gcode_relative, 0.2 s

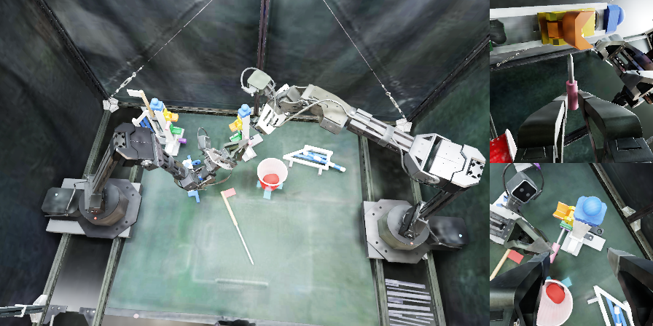R 246 4 271, 26 51 -82, 89 -46 0, 60. L 213 30 180, 53 -73 44, -24 37 90, 10. Camera -229 14 984, 42 2 -91, 8 -100 1

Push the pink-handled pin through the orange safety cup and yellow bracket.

T1 G91 G1 X0.0 Y0.0 Z0.0 A0.0 B0.0 C0.0 S60.8
T2 G91 G1 X0.3 Y0.2 Z-0.5 A0.2 B0.2 C0.1 S0.0
